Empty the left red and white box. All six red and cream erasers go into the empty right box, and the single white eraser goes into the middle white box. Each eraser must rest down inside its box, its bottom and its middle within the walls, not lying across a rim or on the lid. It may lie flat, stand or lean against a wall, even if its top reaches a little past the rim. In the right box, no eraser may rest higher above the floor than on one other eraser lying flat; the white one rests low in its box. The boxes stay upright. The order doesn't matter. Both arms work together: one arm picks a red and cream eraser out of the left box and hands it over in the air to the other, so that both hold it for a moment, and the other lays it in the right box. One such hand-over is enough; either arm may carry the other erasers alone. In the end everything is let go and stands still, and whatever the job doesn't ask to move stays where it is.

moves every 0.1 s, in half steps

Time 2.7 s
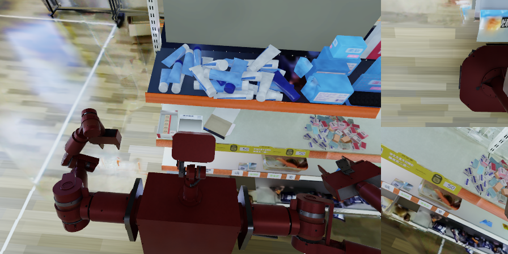C556 R624677334504564576590464525074e674673258 L403751387500600505600500496074e366735361

L505500503501504498500e501498503
L522498510502512497500e501492506
L544494517503522492500e503484514
L562490526505532489500e505476518
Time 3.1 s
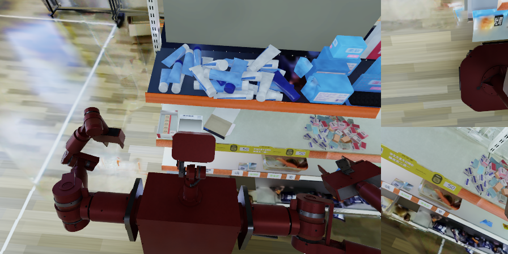C556 R624677334504564576590464525074e674673258 L410751390505600507598496483074e367732363

L579488532509540487500e505470522
L592484534511546483500e506464523
L600482537512550482500e509458527
L605478537514552483500e509454527
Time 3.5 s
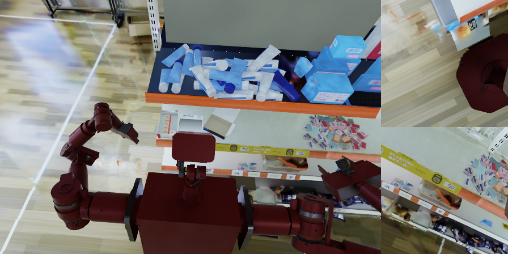C556 R624677334504564576590464525074e674673258 L431747398520597510584488447074e368725368

L607476537518552483500e510450528
L605474537521550483500e510450525
L599474536521548483500e509450523
L592474534521544485500e510450521
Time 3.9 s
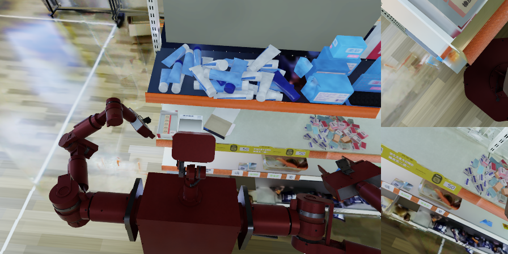C556 R624677334504564576590464525074e674673258 L453742406537592514556490418074e370714373

L584474536521540485500e511452519
L574474534521536485500e510458514
L560476529521528490500e507464512
L546478525517522492500e506468509
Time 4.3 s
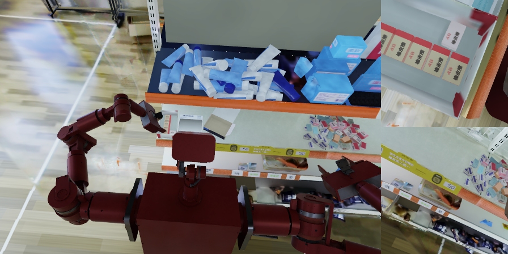C556 R624677334504564576590464525074e674673258 L468737413549585518532501405074e372705376

L533484519512516493500e504478505
L520490510508508495500e502488504
L506496502e500496500
hold
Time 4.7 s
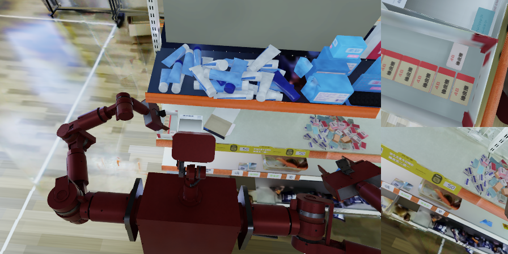C556 R624677334504564576590464525074e674673258 L472736415552583519527505404074e373703377

hold
hold
hold
L506510502497504501460
L511520502497510501460
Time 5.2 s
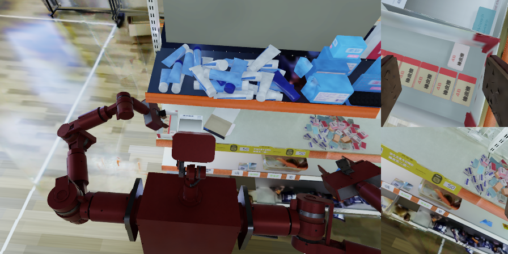C556 R624677334504564576590464525074e674673258 L472737416552584517525505403043e374703377

L513524499497512501484
L513524499496510502495
L512524500496510502500
L513526499497512501500
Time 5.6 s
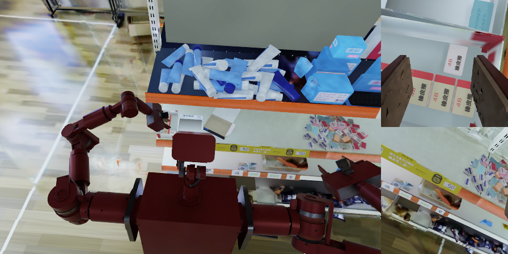C556 R624677334504564576590464525074e674673258 L475741416552584512517503402033e376705378

L513526499499512502500
L510520499499508502500
L509520497496508502500
L510524495498510503500
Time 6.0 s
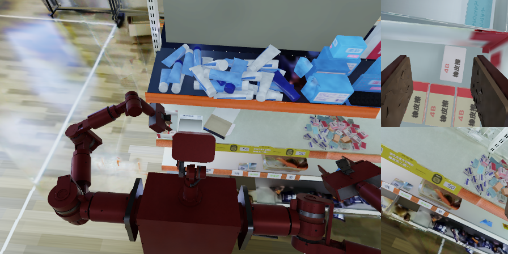C556 R624677334504564576590464525074e674673258 L477747415551586506508502400033e380706379

L510524495498512503500
L507516497499508502500
L508518495499506502500
L509524494498510503500
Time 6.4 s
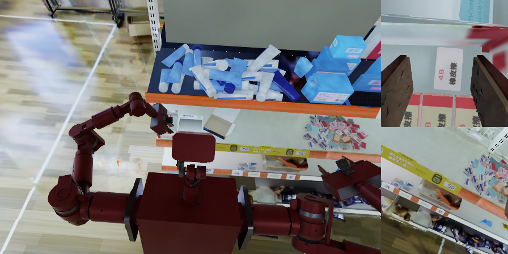C556 R624677334504564576590464525074e674673258 L479751415550586502502501400033e382707380

L507522493498510503500
L504520493499508504500
L502522497499510504500
L501514498501506503477
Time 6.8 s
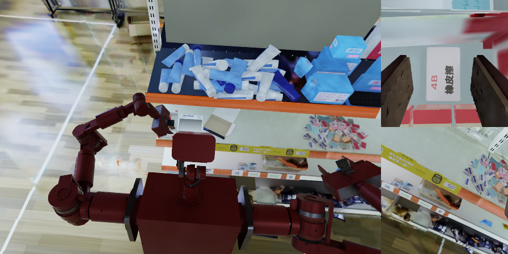C556 R624677334504564576590464525074e674673258 L480756414547588498494501400026e386708380

L501502498499500502477
L500500500500500500492
L500500500500500500492
L500500500500500500492
L499488502501498498490
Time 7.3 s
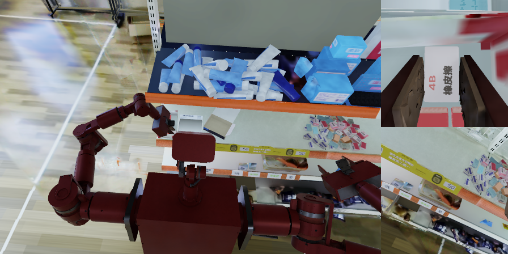C556 R624677334504564576590464525074e674673258 L480756413547588497494500400019e386708380

L496476502499494497490
L496482502
L497484501501498498490
L496476499501496496490
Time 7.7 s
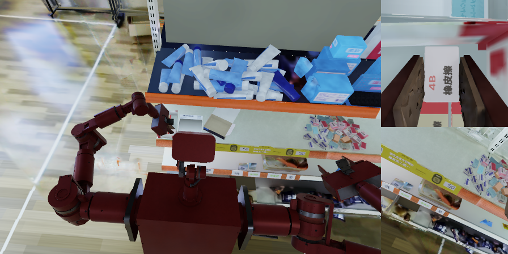C556 R624677334504564576590464525074e674673258 L479752413548588499497500400018e385707380

L494484501
L494484501499498497490
L497476501501498496490
L497482501
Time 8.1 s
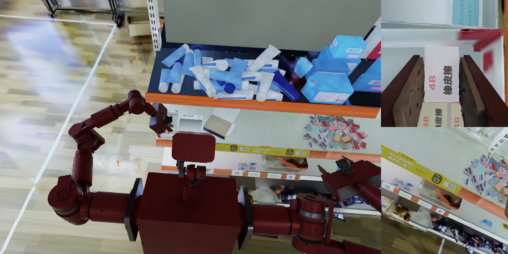C556 R624677334504564576590464525074e674673258 L478748414551586500499501400018e382706380

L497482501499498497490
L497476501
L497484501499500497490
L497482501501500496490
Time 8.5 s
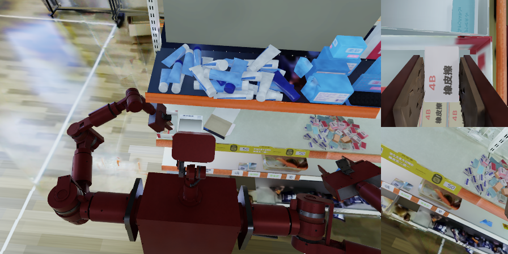C556 R624677334504564576590464525074e674673258 L478744414553585500499500400018e381705380

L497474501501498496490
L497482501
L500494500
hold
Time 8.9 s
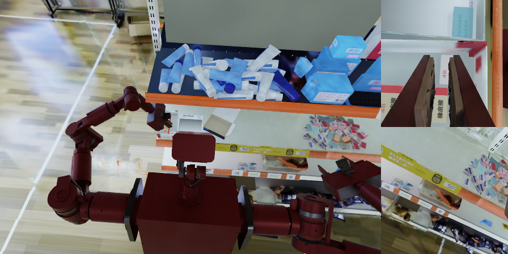C556 R624677334504564576590464525074e674673258 L477741414554584501500500400007e380704380

hold
hold
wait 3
L500500500500500500526
L500500500500500500526
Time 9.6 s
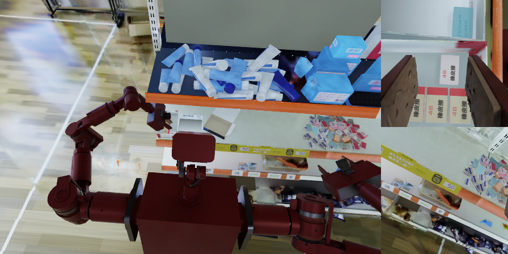C556 R624677334504564576590464525074e674673258 L477741414554584501500500400029e381704380

L500500500500500500505
hold
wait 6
L501508498499502502495
L504516498497504501495
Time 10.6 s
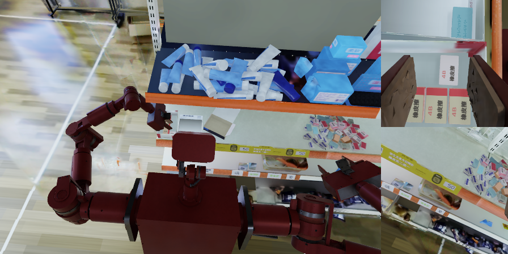C556 R624677334504564576590464525074e674673258 L478741414554584500499500400029e381704380

L504518498
L504516498497502501500
L503512499
L503512499
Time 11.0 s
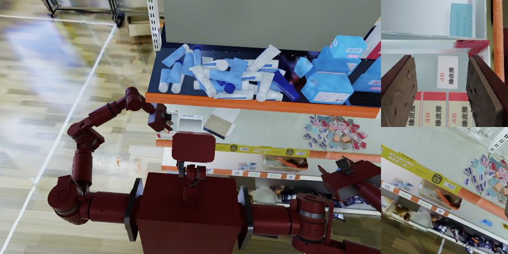C556 R624677334504564576590464525074e674673258 L478744413554584498498498400028e382705380

L503512499499502502500
L503510499
L504508498497502501500
L501508498
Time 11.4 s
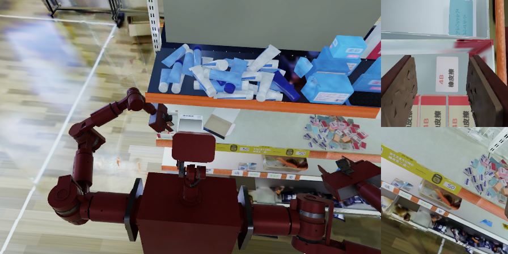C556 R624677334504564576590464525074e674673258 L479746413553585496497498400028e383706380

L501508498
L501508498500502500500
L503506499
L503506499
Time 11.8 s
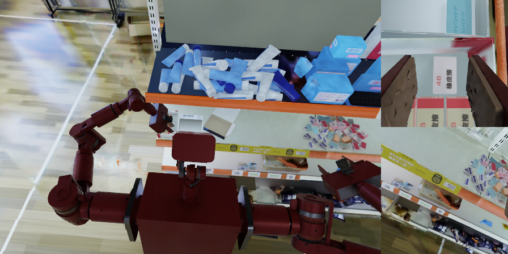C556 R624677334504564576590464525074e674673258 L479748413553585495496497400028e383707380

L501506498499502502500
L500504500
L500504500
L503504499
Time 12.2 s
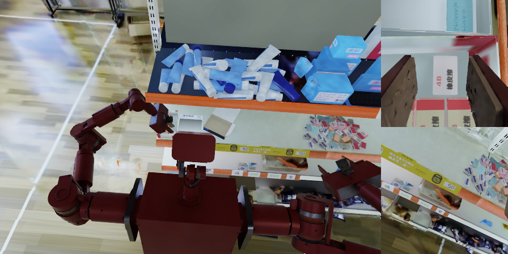C556 R624677334504564576590464525074e674673258 L479749413553585494495496400028e384707380

L503506499
L501506498
L500504500
L500504500499502502500
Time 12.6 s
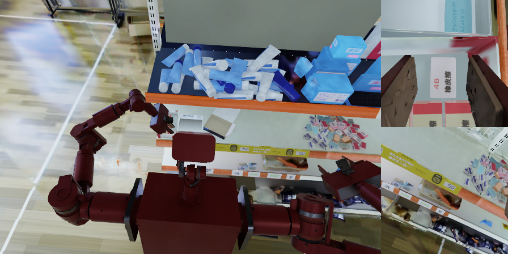C556 R624677334504564576590464525074e674673258 L480750413553585494495496400028e384708380

L501504498
L503504499
L502504501
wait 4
L501512498
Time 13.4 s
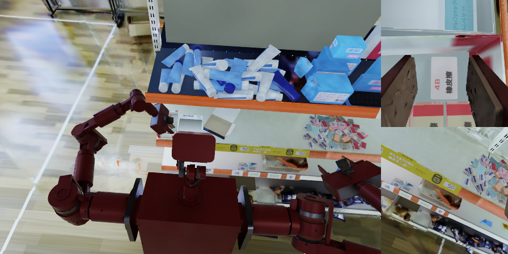C556 R624677334504564576590464525074e674673258 L480750413552585493494496400028e385708380

L501522498502502501500
L498524499506500502500
L499522497511496502500
L498512499506498502482
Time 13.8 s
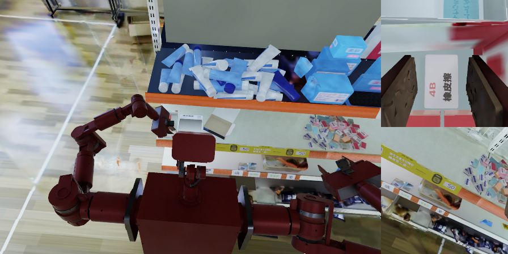C556 R624677334504564576590464525074e674673258 L480755412551586498495500400024e384710379

L500504500500500500482
L500502500500500500491
L500500500500500500492
L499500502500500500492
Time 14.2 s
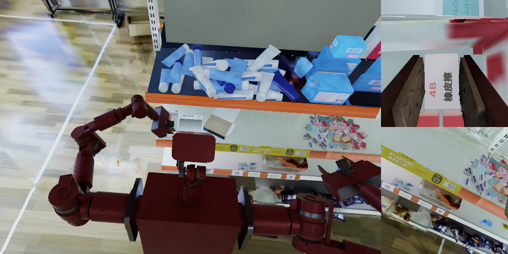C556 R624677334504564576590464525074e674673258 L480756412551586498495500400019e384710379

L499488502500498500490
L500476500
L500484500500498500490
L497484501499498497490
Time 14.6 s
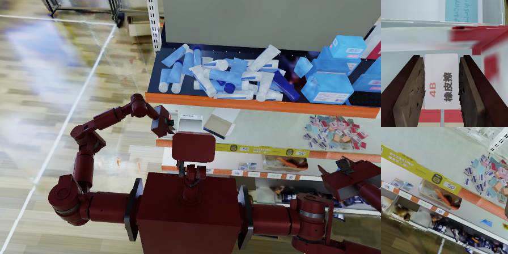C556 R624677334504564576590464525074e674673258 L480753412551586498496500400018e383709379

L494476501
L494484501
L497484501501498498490
L497476501
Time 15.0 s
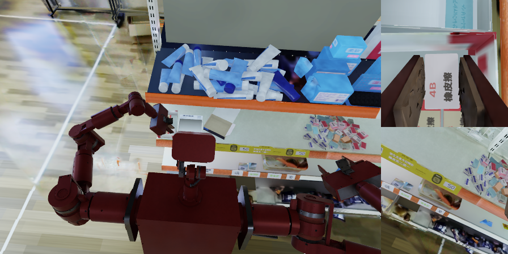C556 R624677334504564576590464525074e674673258 L479749412552585499497500400018e382708379

L496482502
L496482502499498497490
L497476501
L499482502
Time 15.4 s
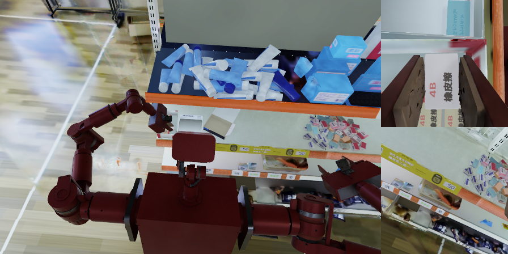C556 R624677334504564576590464525074e674673258 L479745413553585499498500400018e381706380

L499482502501500496490
L497476501
L497482501
L500494500
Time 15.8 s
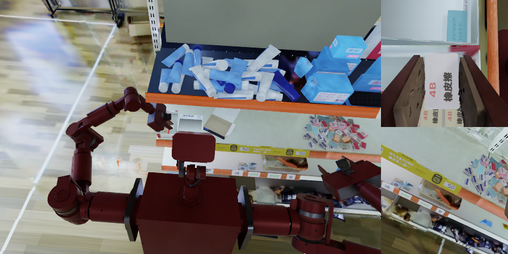C556 R624677334504564576590464525074e674673258 L478741413555584499498500400018e381705380

hold
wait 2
L513500506501496496490e500504500
L548500517501488484490e507512500
L581500526499480473490e516518501
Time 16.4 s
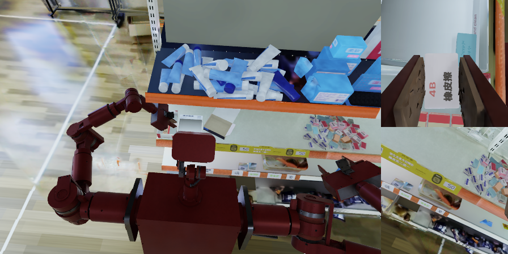C556 R624677334504564576590464525074e674673258 L483740415560580502503501400018e381705380

L592498531497478467490e521522501
L583494526498482470490e519520500
L552494515499488480490e513512502
L518496505500496493490e504506501
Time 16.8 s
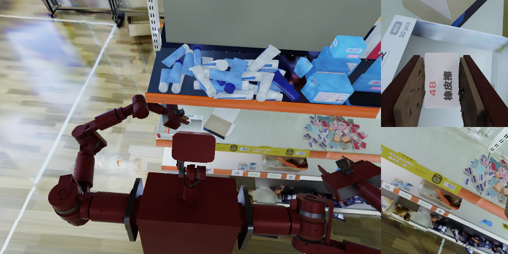C556 R624677334504564576590464525074e674673258 L500739420575566511516497401018e385709380

hold
hold
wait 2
L506512499500494507490
L509522497500488514490
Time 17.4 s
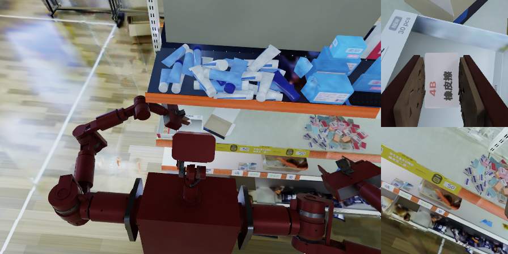C556 R624677334504564576590464525074e674673258 L501741420572568513520497402018e386709380

L509518497500492512490
L508518498500492512490
L508524498498488513490
L508520498500490512490
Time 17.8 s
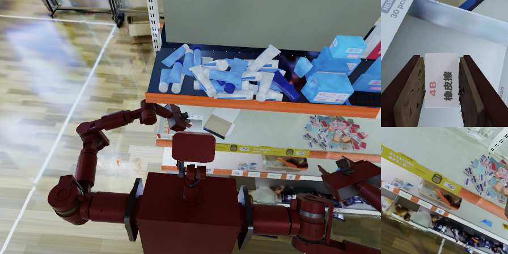C556 R624677334504564576590464525074e674673258 L502746419564575517528498404018e391706382

L507520500500490512490
L506524502498488513490
L503518502498490511490
L504518501496492509490
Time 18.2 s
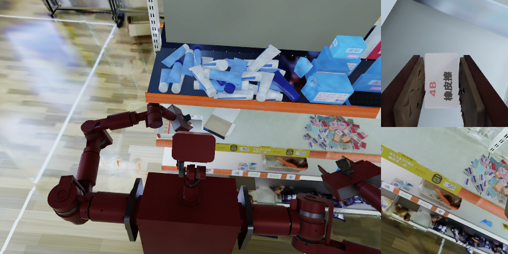C556 R624677334504564576590464525074e674673258 L504750419556581521536499407018e396704383

L507524500497490512490
L506514499499494509490
L503512499498494506490
L500520500496492509490
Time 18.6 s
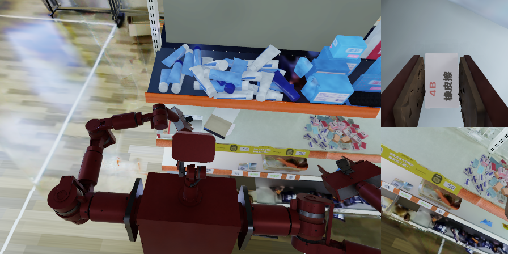C556 R624677334504564576590464525074e674673258 L504754419548585522542500409018e401703383

L500512500498496506514
L500502500500500500510
hold
hold
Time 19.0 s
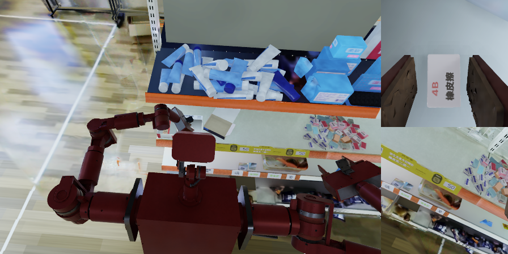C556 R624677334504564576590464525074e674673258 L504755420547585523543500410028e402702384

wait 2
L501488498501496498500
L501478498503490495500
L501476498506488494500
L498476499506486494500
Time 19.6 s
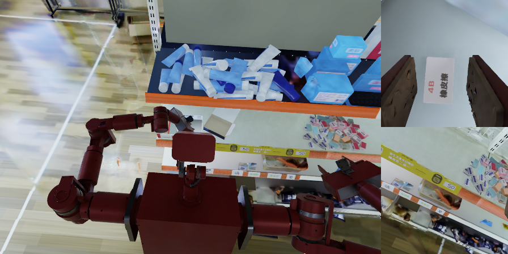C556 R624677334504564576590464525074e674673258 L505752419548584527548501412028e401702384

L499474497506484494500
L499474497506482494500
L499474497507482493500
L501474496509482494500
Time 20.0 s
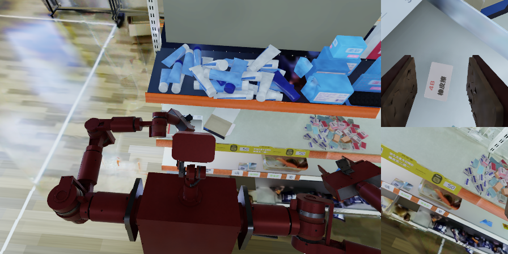C556 R624677334504564576590464525074e674673258 L504746418547580537560502420028e400701384

L501474496509480497500
L499474494509480497500
L499486497507490497500
hold
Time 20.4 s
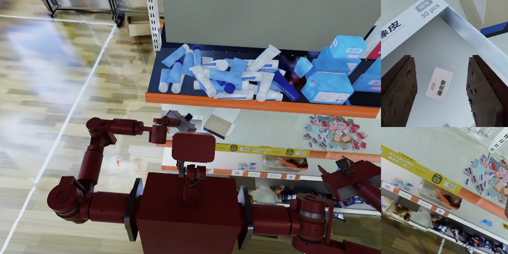C556 R624677334504564576590464525074e674673258 L504741417545575548570504429028e402700384

hold
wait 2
L500498500e500494500
L498496496500496500500e499478502
L493496496498492499500e498458503
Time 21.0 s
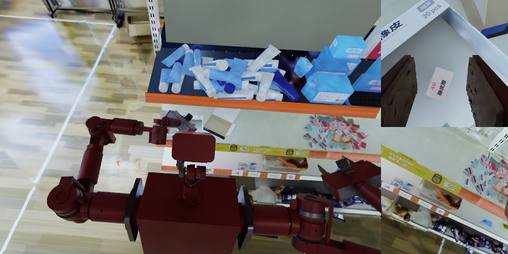C556 R624677334504564576590464525074e674673258 L504741417544575549571504430028e402697384

L489496495497490501500e496440502
L481496497499486502500e497426501
L468498501499480502500e495416497
L456500505497476501500e494408491
